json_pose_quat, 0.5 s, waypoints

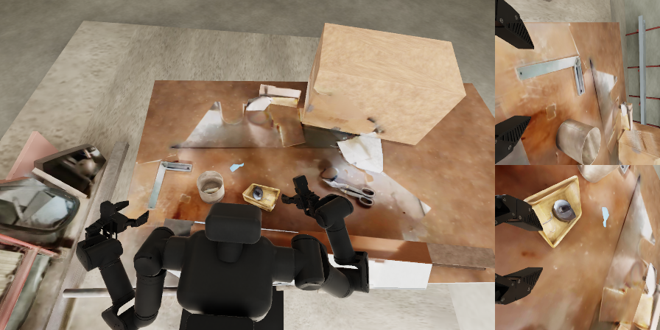R 391 -242 127, 53 30 -80, 51 -86 2, 67. L 259 457 144, 75 -29 -60, -35 -94 2, 108. Camera -150 -45 1297, 51 2 -86, 8 -100 2
{"right": {"position": [0.391, -0.242, 0.127], "rotation": [0.076, -0.913, -0.255, -0.309], "gripper": 0.067}, "left": {"position": [0.259, 0.457, 0.144], "rotation": [0.089, 0.880, -0.155, 0.439], "gripper": 0.108}}

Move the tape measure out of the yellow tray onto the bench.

{"right": {"position": [0.403, -0.179, 0.103], "rotation": [0.054, -0.937, -0.312, -0.151]}}
